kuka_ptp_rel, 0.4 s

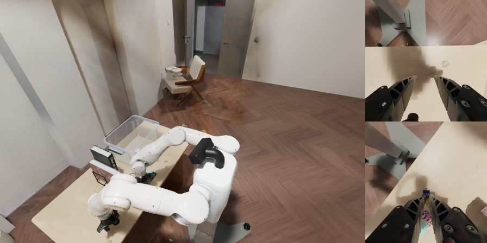R joints 11 -105 -55 -58 51 4 51, 446 68 55, 1 -1 -100, 71 70 0, 13. L joints -32 -62 91 -84 26 -36 2, 420 361 72, 0 0 -100, -8 100 0, 39. Camera -158 501 1169, 43 -67 -61, -84 -54 0

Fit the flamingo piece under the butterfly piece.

R: PTP_REL {A1 -0.61, A2 1.02, A3 -2.02, A4 2.29, A5 -14.62, A6 -21.88, A7 -2.53}
R: GRIP(10.2)
L: GRIP(39.6)
